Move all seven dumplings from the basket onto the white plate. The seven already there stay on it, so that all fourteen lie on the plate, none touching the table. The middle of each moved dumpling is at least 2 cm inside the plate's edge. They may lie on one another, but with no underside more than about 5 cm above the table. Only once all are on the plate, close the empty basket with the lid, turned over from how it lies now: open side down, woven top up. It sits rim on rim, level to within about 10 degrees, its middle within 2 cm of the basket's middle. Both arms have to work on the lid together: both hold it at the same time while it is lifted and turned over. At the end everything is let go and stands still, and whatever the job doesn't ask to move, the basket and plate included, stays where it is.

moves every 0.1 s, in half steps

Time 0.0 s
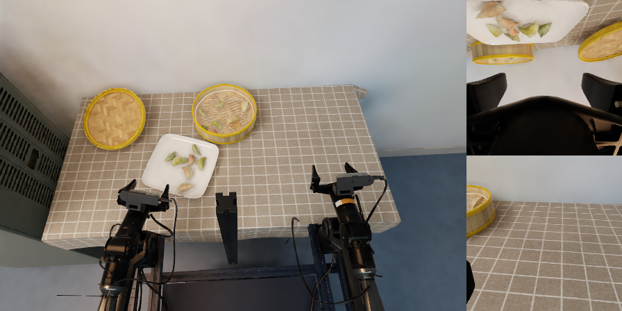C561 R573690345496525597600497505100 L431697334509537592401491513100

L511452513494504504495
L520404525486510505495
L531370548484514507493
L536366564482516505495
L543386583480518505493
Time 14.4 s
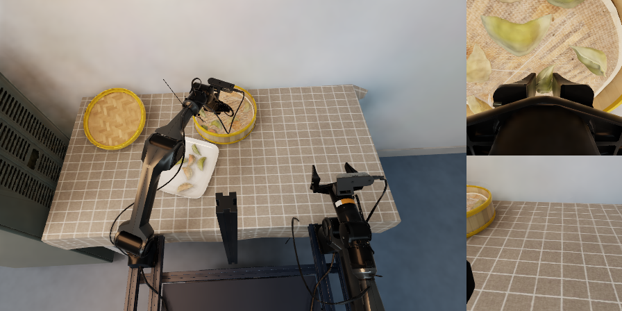C561 R573690345496525597600497505100 L480722427514591538407499538020

hold
L498488498
L498476494
L497466492
L497458492
L498468494
L500480496
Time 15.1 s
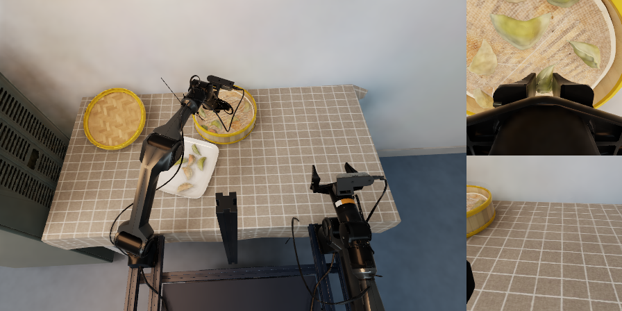C561 R573690345496525597600497505100 L479718426514592538407499538020

L500488498
L500490500
L500490500
L500492500
L500494500
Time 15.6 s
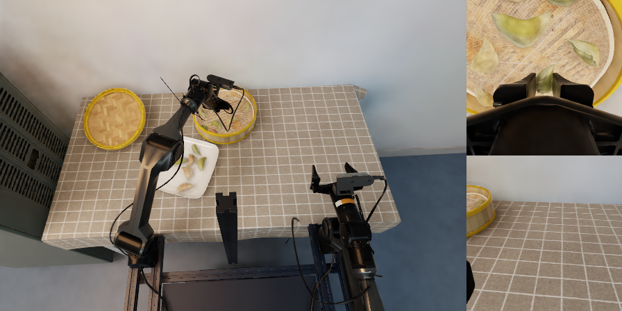C561 R573690345496525597600497505100 L479717426514591538407499538020

L500496500
hold
hold
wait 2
L485474485500498500500
L472446468500496500500
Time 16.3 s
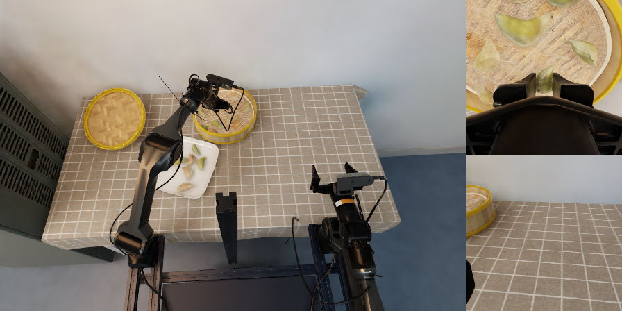C561 R573690345496525597600497505100 L479714425514591538407499538020

L438452442500488500500
L407474426500480500500
L387502416500474500500
L381514416502472500500
L381516414502474500500
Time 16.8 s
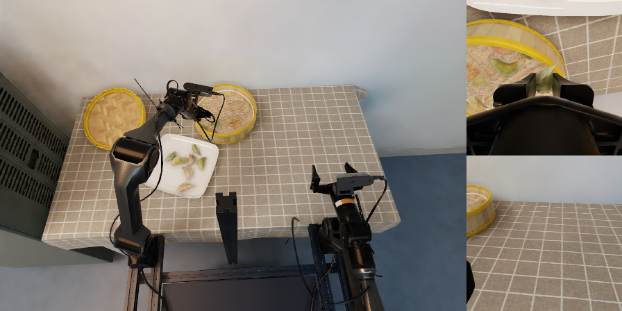C561 R573690345496525597600497505100 L459709407508592538403499523020

L383512414504474500500
L385512416504474500500
L387514418504474500500
L412536438504482500500
L437558458504488500500
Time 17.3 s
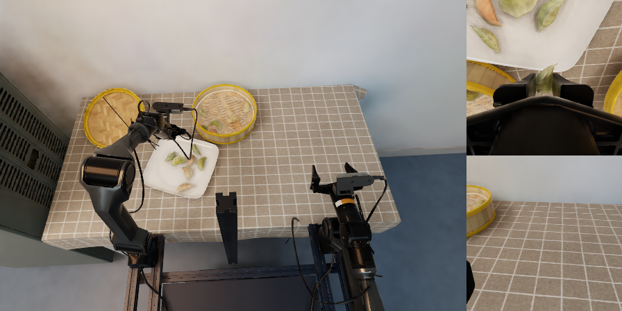C561 R573690345496525597600497505100 L436712389501592539400498506020

L469572480504494500500
L488576495
L498568504
L498562502
L498542500
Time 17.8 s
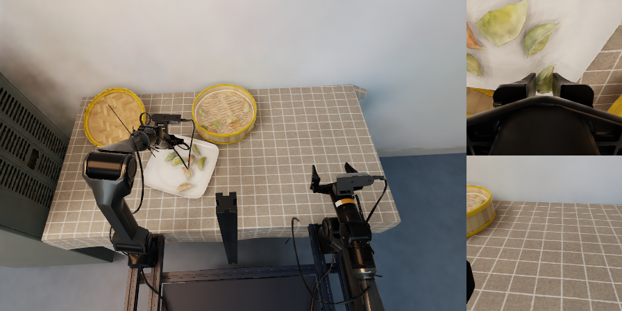C561 R573690345496525597600497505100 L433724388500591541400498504020

L500526500
L500518500
L500514498
L500514498
L500514498
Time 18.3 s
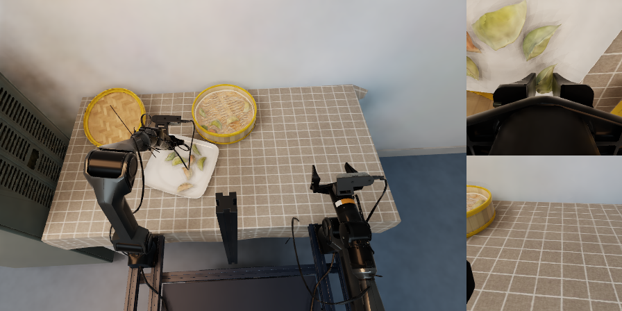C561 R573690345496525597600497505100 L433725388500591541400499504020

L500512498
L500508498
L500504498
hold
hold
hold
